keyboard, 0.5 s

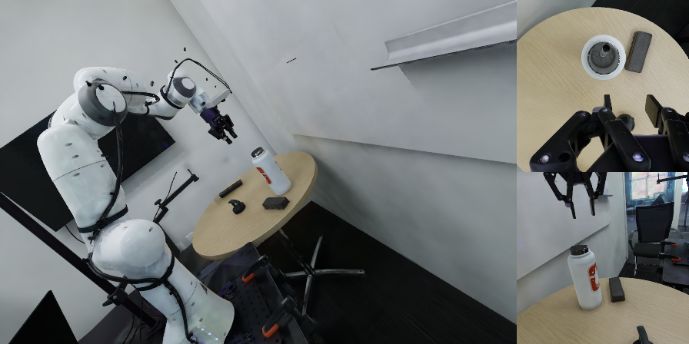R -279 211 1084, 10 99 -5, -48 0 -88, 45. Camera 546, -23 34 91, 83 56 0

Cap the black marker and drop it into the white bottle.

-
